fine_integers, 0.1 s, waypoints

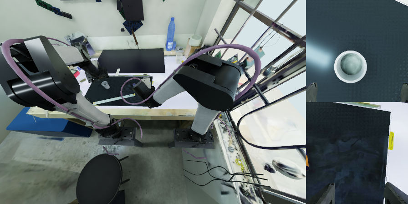R 300 61 56, 82 15 -54, 21 -98 5, 44. L 344 378 114, 37 16 -91, 40 -91 1, 74. Camera -88 -11 546, 50 4 -87, 4 -100 -3
29983,6070,5632,-26885,-3224,-14679,4358,34432,37790,11361,-29342,-6220,-6216,7397

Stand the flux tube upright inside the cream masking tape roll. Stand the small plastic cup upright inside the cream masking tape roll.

30026,10034,6489,-25202,-5210,-14338,4444,34257,38106,11053,-29299,-6271,-6205,7431
